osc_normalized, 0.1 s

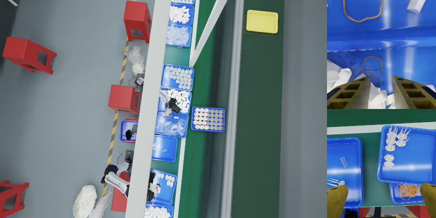R 277 -447 305, 49 -1 -87, -2 -100 0, 94. L 343 182 53, 0 0 -100, -100 7 0, 28. Camera 303 -4 1453, -1 11 -99, 99 12 0

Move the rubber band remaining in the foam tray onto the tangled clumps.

[0.000, 0.000, 0.000, 0.000, 0.000, 0.000, -1.00, -0.002, 0.000, -0.018, 0.000, -0.004, -0.013, 0.41]
